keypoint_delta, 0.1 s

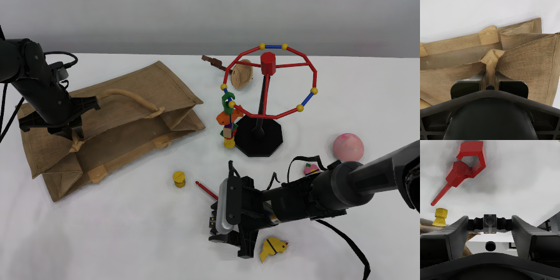R 0 643 226, -71 70 7, -7 2 -100, 55. L -289 582 397, 3 100 7, -95 5 -32, 11. Camera 698, -2 84 54, 100 2 0

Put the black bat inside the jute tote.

R485491509499492490495492572 L500500500511499504489501497
